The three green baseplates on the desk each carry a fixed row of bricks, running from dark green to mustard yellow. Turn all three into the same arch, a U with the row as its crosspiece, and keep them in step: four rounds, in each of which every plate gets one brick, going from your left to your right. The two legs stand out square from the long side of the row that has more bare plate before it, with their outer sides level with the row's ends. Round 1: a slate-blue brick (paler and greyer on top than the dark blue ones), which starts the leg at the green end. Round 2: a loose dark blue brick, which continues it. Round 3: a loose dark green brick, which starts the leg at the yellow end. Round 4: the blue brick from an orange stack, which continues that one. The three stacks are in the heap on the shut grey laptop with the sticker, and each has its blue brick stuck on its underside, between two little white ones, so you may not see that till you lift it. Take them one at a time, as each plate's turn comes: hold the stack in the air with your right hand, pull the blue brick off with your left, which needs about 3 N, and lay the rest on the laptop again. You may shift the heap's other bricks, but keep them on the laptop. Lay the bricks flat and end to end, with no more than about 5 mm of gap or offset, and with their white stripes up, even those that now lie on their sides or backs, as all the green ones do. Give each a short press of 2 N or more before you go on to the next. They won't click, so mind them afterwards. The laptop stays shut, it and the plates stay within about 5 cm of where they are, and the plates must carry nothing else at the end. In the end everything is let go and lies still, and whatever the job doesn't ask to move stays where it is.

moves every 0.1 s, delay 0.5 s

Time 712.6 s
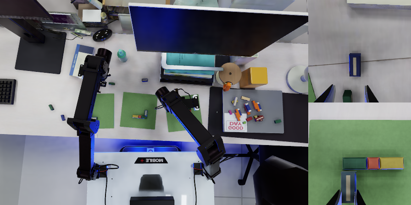C584 R547736266550586505511499401014 L437733301475597499515505599032

hold
hold
R498508501
R497516501
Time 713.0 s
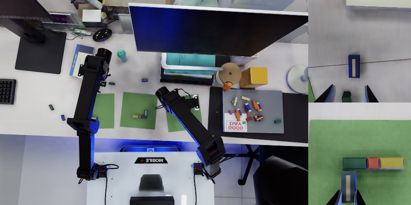C584 R547736266550586505511499401014 L436733301474597500515504599032

R497515501
R498508501
R500502501
R503502501
R502504501
R501505502
R500503502
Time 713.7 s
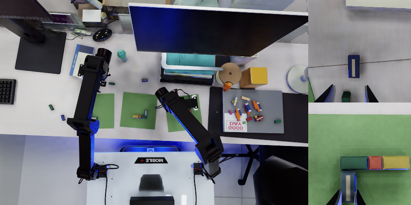C584 R547740266550586504511498401014 L436732301474597500515504599032

R499502502
R499502501
R499502501
R500502502
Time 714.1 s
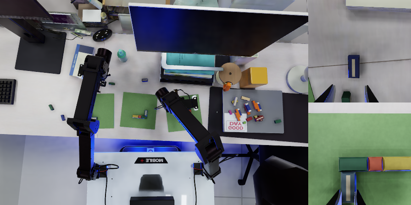C584 R548741266550586504511498401014 L436732301474597500515504599032

R500502502
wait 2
R499501501501500501515
R500501501501500501515
R500501500500500501512
R500498498
R500498498
R500498498
hold
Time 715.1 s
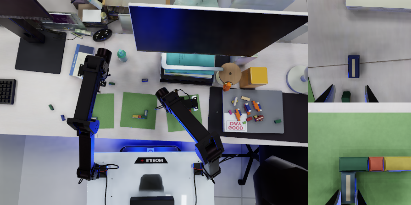C584 R547743266550587506511500401026 L436732301474597500515504599032

R500491501
R500484501
R500482500501499515500
R500483500501498531500
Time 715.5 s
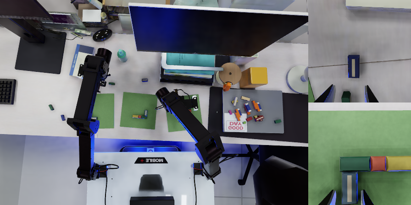C584 R547743266549587505511499401028 L436732301474597500515504599032

R500492503502497541500
R496501504502496542500
R493505503501496527500
R492501504502496512500
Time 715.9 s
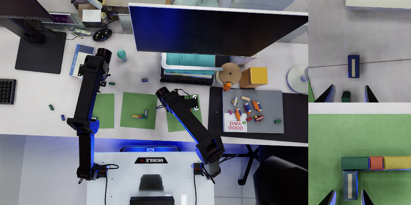C584 R547739265545589504511499401028 L436732301474597500515504599032

R493499503502497504500
R497499502
R498499502
R498499502
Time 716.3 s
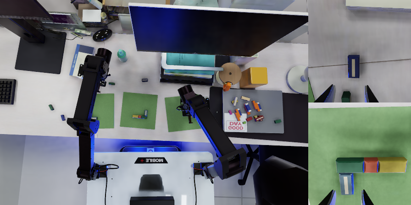C584 R549737265500600504510504401028 L436732301474597500515504599032

R499499502
hold
hold
hold
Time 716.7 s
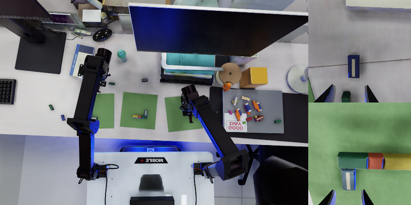C584 R548737265497600505512505401028 L436732301474597500515504599032

hold
R502501500500500500473
R505502500500500500473
R505507499500500500485
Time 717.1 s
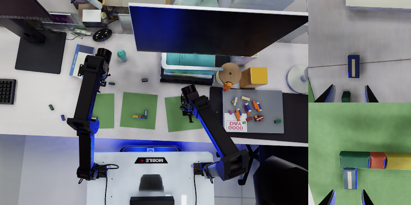C584 R547737266497600505512506401028 L436732301474597500515504599032

R503512499
R501515497498500499500
R502516495496500498500
R502512495496500498500
R502509496497500499500
